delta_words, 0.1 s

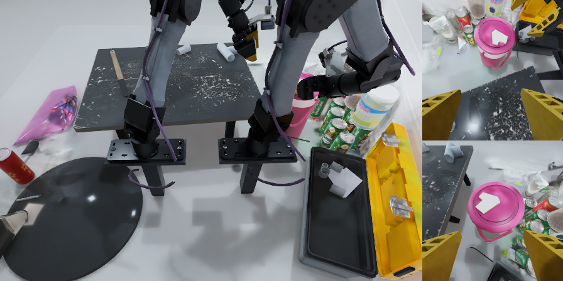R 335 467 613, -19 67 72, 97 2 23, 93. L 155 424 750, 56 80 -21, -20 -11 -97, 93. Camera 749, 2 76 64, 100 -2 0

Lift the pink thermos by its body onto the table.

R left 4 down 5 near 2 tipaway 4 ccw 1 tipleft 1 L right 33 down 19 near 17 tipnear 1 cw 10 tipright 4
